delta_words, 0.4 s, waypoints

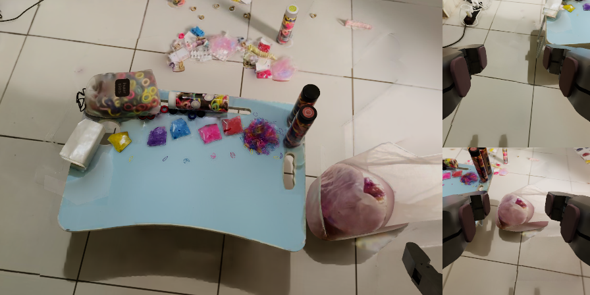R 419 637 69, 0 67 74, 100 -1 0, 101. L -455 728 -25, -5 69 73, 100 4 4, 102. Base. Camera 884, 5 93 37, 100 -5 0

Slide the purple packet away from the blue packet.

R right 0 tipaway 0 L right 0 B520500500
